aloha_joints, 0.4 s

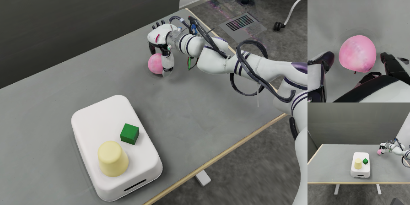R joints 36 -34 -130 64 23 -22 39, 499 -263 46, -1 0 -100, 88 -48 -1, 88, tips 34 12 149, 36 128 157, 9 71 89, -3 72 83, -28 76 80. Camera 142 237 751, 32 -42 -85, -79 -61 0
[0.627, -0.602, -2.271, 1.113, 0.408, -0.384, 0.679, 0.93, 0.034, 0.012, 0.149, 0.036, 0.128, 0.157, 0.009, 0.071, 0.089, -0.003, 0.072, 0.083, -0.028, 0.076, 0.080]

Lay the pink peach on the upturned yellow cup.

[0.613, -0.624, -2.263, 1.083, 0.385, -0.360, 0.684, 0.61, 0.033, 0.023, 0.151, 0.034, 0.119, 0.157, 0.009, 0.071, 0.089, -0.003, 0.072, 0.083, -0.028, 0.076, 0.080]
